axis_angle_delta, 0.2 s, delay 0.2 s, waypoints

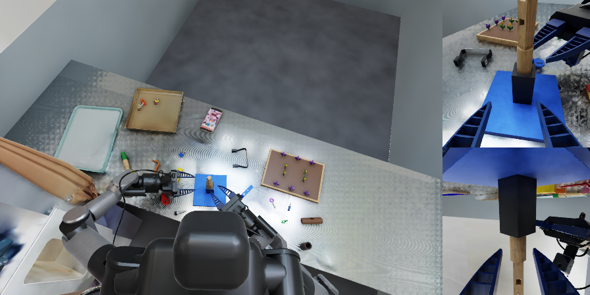R 330 -28 115, 72 67 -21, -68 73 -1, 38. L 367 82 90, 10 -95 -30, -99 -11 2, 57. Camera 30 -36 1193, 43 -1 -90, 1 -100 2

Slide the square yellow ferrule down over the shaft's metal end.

right position: 0.1 0.1 0.1; rotation: 0.82 0.55 0.17 0.2; gripper: 3.9
left position: -0.1 2.5 -0.3; rotation: 0.31 0.27 0.91 14.8; gripper: 5.7
